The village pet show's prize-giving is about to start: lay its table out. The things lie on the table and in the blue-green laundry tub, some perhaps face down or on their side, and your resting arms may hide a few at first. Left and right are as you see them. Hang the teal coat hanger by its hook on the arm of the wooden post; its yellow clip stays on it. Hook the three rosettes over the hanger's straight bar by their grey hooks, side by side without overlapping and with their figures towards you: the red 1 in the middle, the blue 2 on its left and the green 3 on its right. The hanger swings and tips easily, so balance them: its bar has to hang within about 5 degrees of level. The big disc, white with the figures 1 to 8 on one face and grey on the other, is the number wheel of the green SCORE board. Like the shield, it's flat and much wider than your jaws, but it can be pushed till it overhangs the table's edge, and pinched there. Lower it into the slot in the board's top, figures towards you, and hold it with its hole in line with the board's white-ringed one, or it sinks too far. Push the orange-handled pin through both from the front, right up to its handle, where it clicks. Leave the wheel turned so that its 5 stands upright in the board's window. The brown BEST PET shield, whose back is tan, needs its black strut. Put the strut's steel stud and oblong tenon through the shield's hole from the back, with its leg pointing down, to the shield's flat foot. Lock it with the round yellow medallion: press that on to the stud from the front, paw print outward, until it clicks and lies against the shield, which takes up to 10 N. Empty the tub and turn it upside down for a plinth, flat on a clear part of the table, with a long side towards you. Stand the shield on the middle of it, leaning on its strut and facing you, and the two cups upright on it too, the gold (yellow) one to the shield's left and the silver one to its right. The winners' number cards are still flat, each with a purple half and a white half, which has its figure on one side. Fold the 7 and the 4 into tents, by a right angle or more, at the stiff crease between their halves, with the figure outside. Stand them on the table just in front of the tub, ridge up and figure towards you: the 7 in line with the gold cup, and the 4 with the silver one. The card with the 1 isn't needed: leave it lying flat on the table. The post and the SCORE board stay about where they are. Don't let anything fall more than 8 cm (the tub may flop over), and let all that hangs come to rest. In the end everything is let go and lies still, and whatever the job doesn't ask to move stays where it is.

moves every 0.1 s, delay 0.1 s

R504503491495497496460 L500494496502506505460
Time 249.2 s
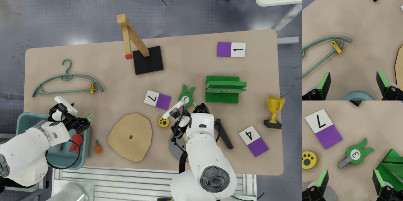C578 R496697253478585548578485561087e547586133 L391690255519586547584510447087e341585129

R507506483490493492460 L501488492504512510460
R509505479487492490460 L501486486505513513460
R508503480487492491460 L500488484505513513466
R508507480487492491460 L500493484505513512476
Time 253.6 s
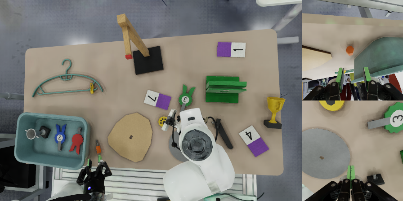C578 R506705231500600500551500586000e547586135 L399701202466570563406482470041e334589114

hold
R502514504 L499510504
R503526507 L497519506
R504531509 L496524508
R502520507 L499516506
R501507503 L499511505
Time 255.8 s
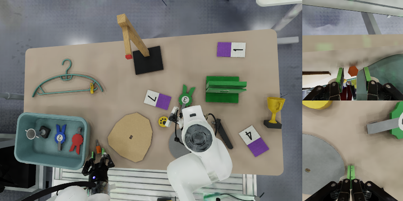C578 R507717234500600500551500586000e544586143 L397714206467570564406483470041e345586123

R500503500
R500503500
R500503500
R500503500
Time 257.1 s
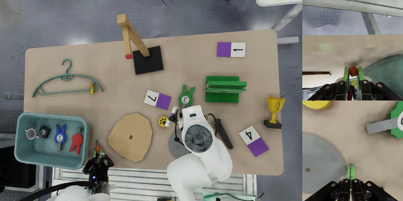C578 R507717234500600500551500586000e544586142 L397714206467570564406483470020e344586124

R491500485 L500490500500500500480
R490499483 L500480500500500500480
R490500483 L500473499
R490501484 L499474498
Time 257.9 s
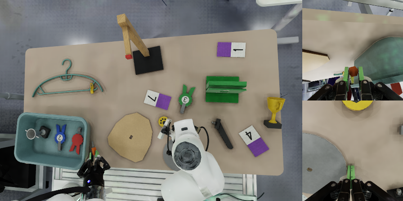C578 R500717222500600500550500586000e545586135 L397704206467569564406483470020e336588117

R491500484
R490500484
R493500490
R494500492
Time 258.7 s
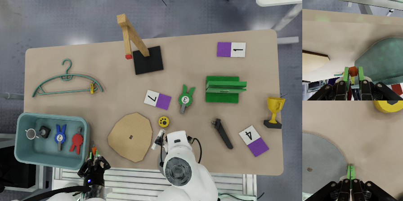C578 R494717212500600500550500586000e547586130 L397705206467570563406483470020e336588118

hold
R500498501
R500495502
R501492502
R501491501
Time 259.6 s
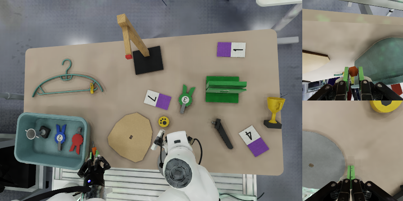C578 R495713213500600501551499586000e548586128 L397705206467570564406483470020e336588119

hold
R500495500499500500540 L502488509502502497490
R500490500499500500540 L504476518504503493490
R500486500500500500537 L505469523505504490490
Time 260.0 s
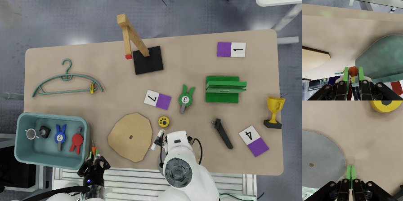C578 R495713213500600500551500586003e548586128 L397703207468569564406484470020e335588118

R500490500500500500528 L501482514502503494490
R493491504504501497518 L502485514502502495490
R486489509507502493509 L505479518503502493490
R481486512510502490500 L507469524504504490490
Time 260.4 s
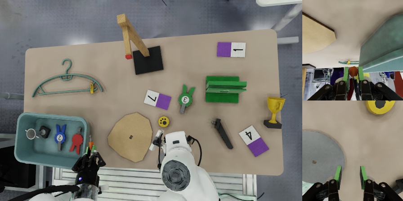C578 R493708214502600503551496586040e549586125 L399692216479569570404497474020e328591112

R489492508506501493500 L502480515502503494490
R489492508506501494500 L502483514502503495490
R487490508507502493500 L505479517503503493490
R479486508510502491500 L506470524504503490490
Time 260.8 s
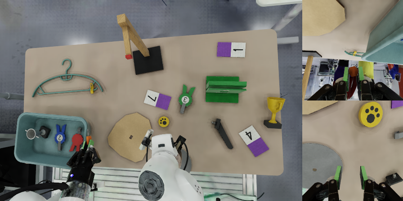C578 R487704217512598514552482584041e545586126 L401683223489567573403509478020e324593108

R486492505506502494500 L502481515503502494490
R488493504506502494500 L504483514502503495490e494501503
R485491502507502493500 L506477517503504493490e494500504
R477487501510502491500 L506469524503504490490
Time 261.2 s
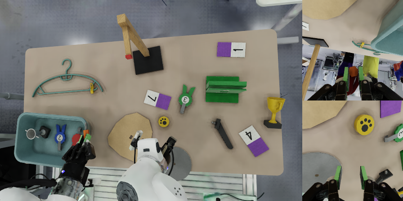C578 R481700219522595523551468580041e542586128 L403673230499564577404520482020e322594107

R485492501506501494500 L503481515502502494490
R487494500506501494500 L503483514502503494490
R484494496508502493500 L506477517502504492490
R476491491511502491500 L505470524503504490490
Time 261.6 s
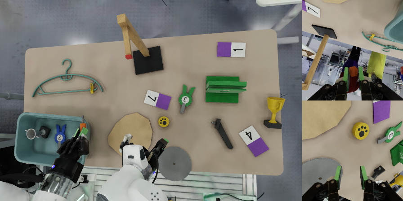C578 R474696218531589533549456575041e538586130 L405664237509561579406531487020e321594108

R484494494507501494500 L503482516502502495490
R489497495506501495500 L506483515501503495490
R487499490508502494500 L507477518501503492490
R480499482511502491500 L506468525502504490490
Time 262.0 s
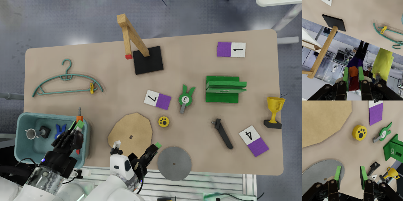C578 R468694215539582542546443568041e534587134 L407654244518557580409541491020e321593110

R486499488507501494500 L504483515501503495490
R492501491506501495500 L505483514501503495490
R493502488508501494500 L506476517502504492490
R488505477511501492500 L507469524502505490490
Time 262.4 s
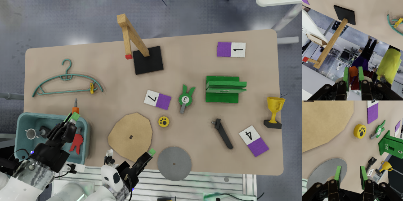C578 R464694209547573550541432561041e529588140 L408645251528553580414551496020e322591114

R490504485507501495500 L505483516501503494490
R495506486509502494500 L504495505
R496509478513502491500
R494510475510501492500
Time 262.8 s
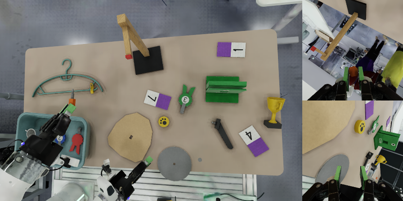C578 R461697202555560558535421550041e523591147 L410639256534550580418557500020e322590119

R496512479510501493500
R502510484512502492500
R500513479510500492500
R500516478510500492500
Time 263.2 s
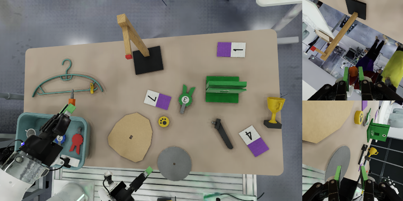C578 R461702191562543565524410536041e510598155 L410639256534549580418557500020e323590118

R506511485513502492500
R505513483510501493500
R503517481509500493500
R505508490510501494500
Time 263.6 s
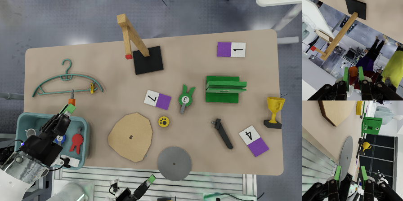C578 R464708183566526570515404522041e496608158 L409639256534549580418557500020e323590118

R507513485511501493500
R502513487506499496500
R502505494504501497500
R504502497504501498500
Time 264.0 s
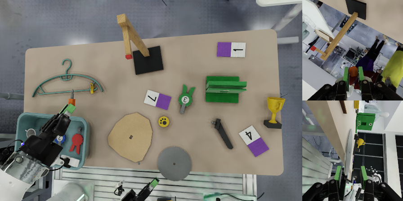C578 R466713179568513572507401511041e488616157 L409639256534549580418557500020e323590118

R505508493505500497500
R503508492505499497500
R501504495504500498500
R502503496503501498500
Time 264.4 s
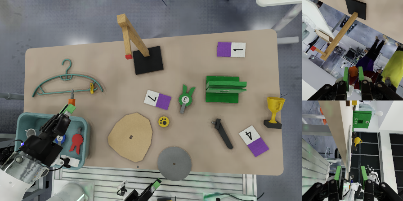C578 R468715177568506573503400505041e485620156 L409639256534549580418557500020e323590118

R503505495503501498500
R502505495504500498500
R501504496503500499500
R500501498
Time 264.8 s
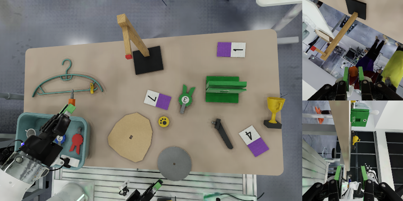C578 R469717175569501573500400501041e482623156 L409639256534549580418557500020e323590118

hold
hold
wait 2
R507500506
R513500512
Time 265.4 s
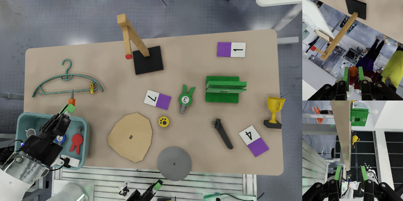C578 R469717175569500573500400500041e481624155 L409639256534549580418557500020e323590118

R515501515
R510501513
R507500508
R506500507
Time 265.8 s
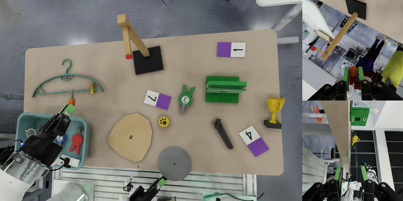C578 R474717179569500572500400500041e484621158 L409639256534549580418557500020e323590118

R506501507
R505501507
R505501506
R504501506
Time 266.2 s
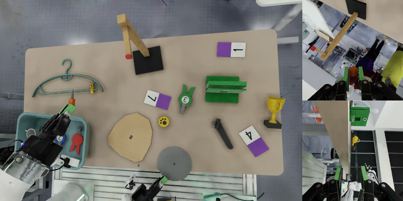C578 R477716182569500572500400500041e486619158 L409639256534549580418557500020e323590118

R503501506
R502501504
hold
hold
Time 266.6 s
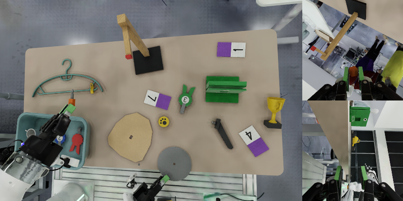C578 R478717184569500572500400500041e486619159 L409639256534549580418557500020e323590118

hold
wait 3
R499500500500500500460
R500500500500500500460
R500500500500500500463
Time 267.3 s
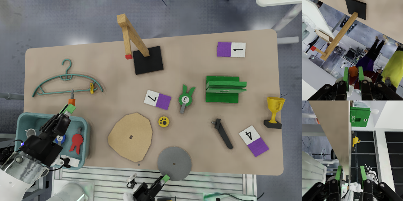C578 R478717184569500573500400500032e486619159 L409639256534549580418557500020e323590118

R500500500500500500473
R500500500500500500483
R500500500500500500493
R500500500500500500495
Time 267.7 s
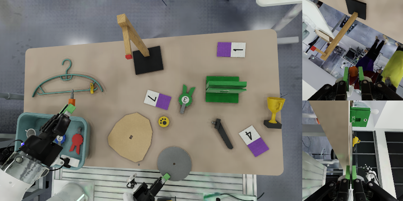C578 R478717184569500573500400500005e487618159 L409639256534549580418557500020e323590118

R500500500500500500495
R500500500500500500495
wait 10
R500490500
R500480500
R500472499
R501474498
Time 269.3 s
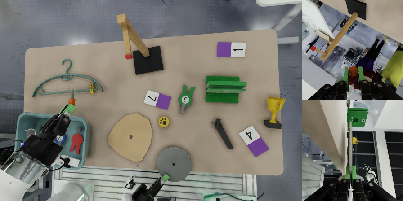C578 R478712184569500573500400500005e489615157 L409639256534549580418557500020e323590118

R510480510494500502495
R518484522489500504495
R522485528487499506495
R520484526488498505495
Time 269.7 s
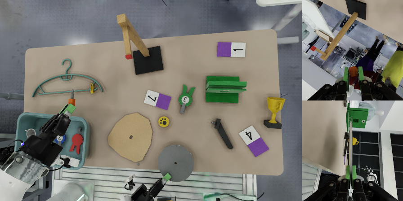C578 R481704189569510572504401510005e501603154 L409639256534549580418557500020e323590118

R517487522488497505495
R518486523489498505495
R519486524488498506495
R519486523487498505495
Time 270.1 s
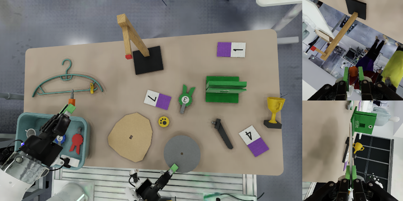C578 R488698199565527571510404527005e522591143 L409639256534549580418557500020e323590118

R518486523488498505495
R519486524488498506495
R518488524488497506495
R519487523489497506495
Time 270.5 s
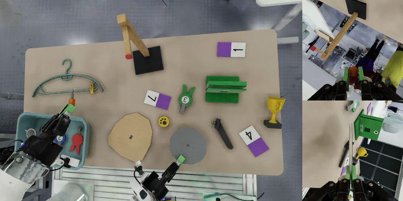C578 R494693208561542568515411542005e537587129 L409639256534549580418557500020e323590118

R518487523488497505495
R518488523487497506495
R517486524488497506495
R517487522489496506495 L514506499
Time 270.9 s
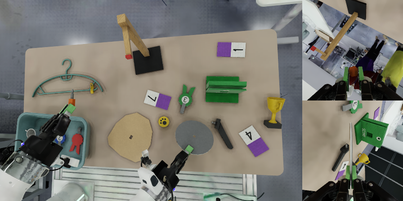C578 R502686220552560561520422560005e550588118 L409639256534549580418557500020e324590119

R516488521490496505495 L528511499
R518487524489497506495 L537516500
R518486524489497506495 L535514502
R516485524489496507495 L532512500
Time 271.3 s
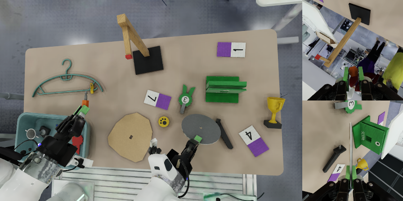C578 R509680229544572553522434572005e556589114 L420644255534550580418557500020e332587122

R516485523489496507495 L533512499
R517486524489496507495 L534513501
R516486524489495506495 L535513501
R515487524489495506495 L534513500
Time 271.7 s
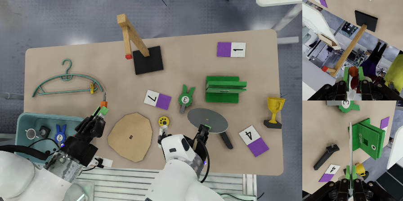C578 R516674239533584544522448583005e560589116 L434649254534550580418557500020e341586128

R515486524489496507495 L534513500
R515485524489496507495 L534513500
R516485524489495507495 L535513501
R516486524489495507495 L535514500
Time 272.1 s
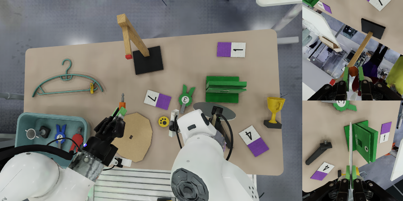C578 R522669248524591534520461590005e560588121 L445654254534550580418557500020e347585135

R515486524490495507495 L535514500
R515485524490495507495 L535514500
R514485524490495508495 L535513500
R516485525489495508495 L534513500
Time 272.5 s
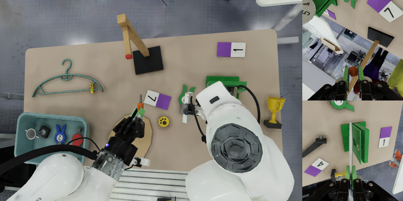C578 R530662258511597521515478596005e558587131 L461661253534550580418557500020e354586144

R515485525490495508495 L535513500
R515485525490495508495 L535513500
R514484524491494509495 L535514500
R516484525490494509495 L535514499
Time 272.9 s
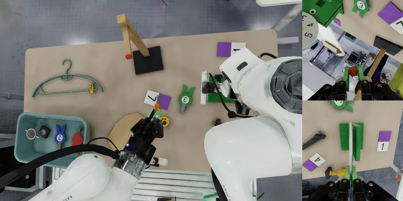C578 R536656268498600508509493599005e553587144 L475667253534550580418557500020e362589153

R509490516494497505495 L535514499
R502497506 L535514500
R495501497 L535514500
R499500497 L535514500
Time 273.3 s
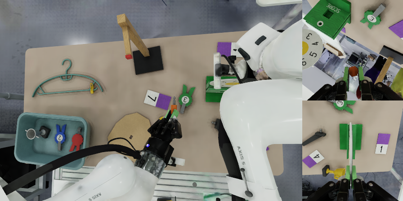C578 R539653274492600500504500600005e548588154 L487672252534550580418557500020e369593160

L535514499
L535514500
L535514500
L535514500
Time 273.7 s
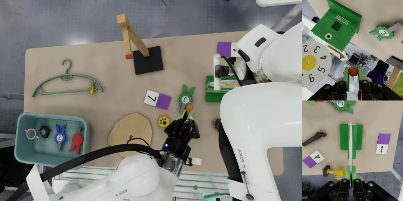C578 R539653273492600500505500600005e548588153 L502679252534550580418557500020e380601167

L535514499
L536514499
L536515499
L532514500
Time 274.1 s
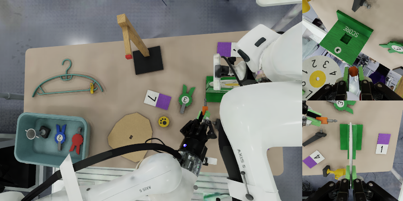C578 R539653273492600500505500600005e548588153 L516685251534549580418557500020e389609172

L521509500
L517506500
L516505499
L517508499
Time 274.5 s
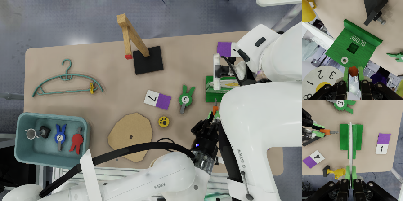C578 R539653273492600500505500600005e548588153 L524688251534549580418557500020e396617174

L514508499
L511505500
L509503500
L508504500
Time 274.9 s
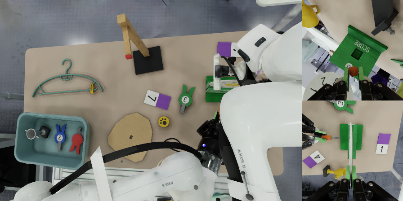C578 R539653273492600500505500600005e548588153 L529690251534549580418557500020e399621175

L508504500
L508504499
L508505499
L505503499
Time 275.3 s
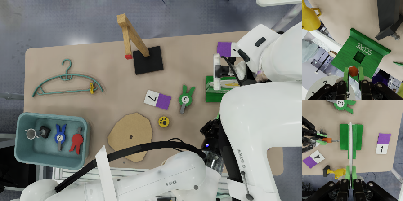C578 R539653273492600500505500600005e548588153 L532692251534549580418557500020e401624175

L503501500
hold
hold
L500502499
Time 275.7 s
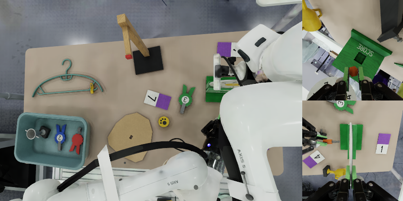C578 R539653273492600500505500600005e548588153 L533692251534549580418557500020e402625175

L500502499
hold
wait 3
R500508501 L501500503
R500516503 L501499505
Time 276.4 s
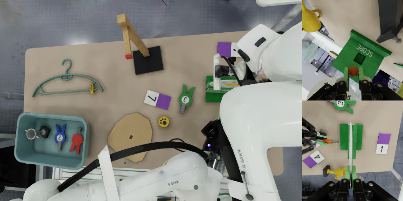C578 R539653273492600500505500600005e548588153 L533692251534549580418557500020e402625175

R500524503 L501499507499501500490
R499524502 L500499506
R499524500 L500499507
R499526500 L501499506
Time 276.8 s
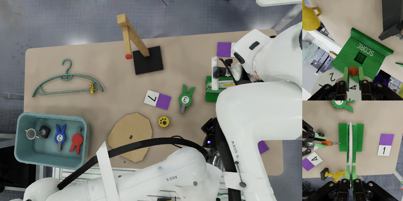C578 R540662274493600500505501600005e548588154 L533692253534550580418557500020e402626176

R499528500 L502500505500501500490
R499524500 L501500504
R499518500 L500499504
R499509500 L500499502
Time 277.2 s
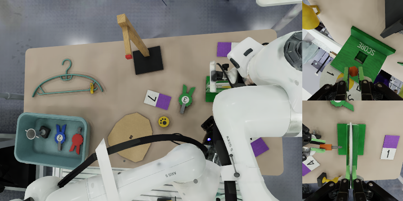C578 R540672274493600500505500600005e547589155 L533691255535550579418557500020e402627177

R499509501 L500499502
R499509501 L500500502
R499511501 L500500502499501500490
R499509500 L501500502
